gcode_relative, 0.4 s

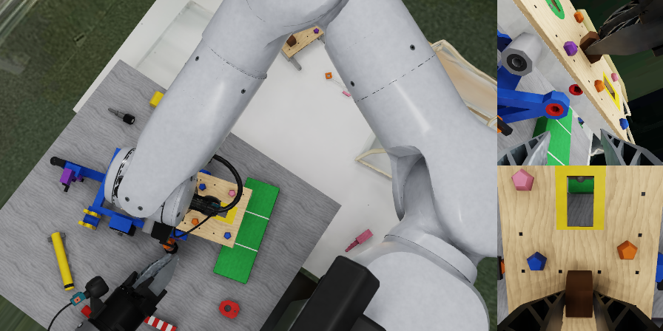R 309 -60 283, 2 -11 -99, -26 96 -11, 16. L 267 34 252, -8 -97 -23, -49 -16 86, 34. Camera 124 22 1240, 13 -19 -97, -83 -56 0

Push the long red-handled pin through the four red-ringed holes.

T1 G91 G1 X-0.4 Y2.0 Z-1.8 A1.7 B0.5 C0.0 S0.0
T2 G91 G1 X0.0 Y0.0 Z0.0 A0.0 B0.0 C0.0 S33.2
